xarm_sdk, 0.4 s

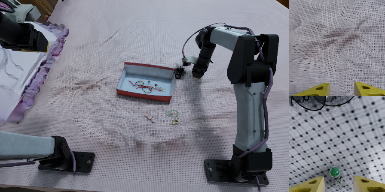R 469 -259 21, -2 -1 -100, 90 -43 -1, 26. L 278 360 310, 48 2 -87, 1 -100 -2, 22. Camera -69 -5 548, 59 6 -81, 6 -100 -3
right.set_servo_cartesian([469.4, -259.5, 20.5, -179.4, 0.8, 64.5])
right.set_gripper_position(236)
left.set_servo_cartesian([278.4, 360.5, 310.1, -179.0, -29.0, 0.0])
left.set_gripper_position(200)

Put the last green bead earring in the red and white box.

right.set_servo_cartesian([467.5, -255.0, 14.3, -179.3, 0.8, 64.4])
right.set_gripper_position(244)
left.set_servo_cartesian([278.2, 360.3, 309.9, -179.0, -28.9, 0.0])
left.set_gripper_position(205)
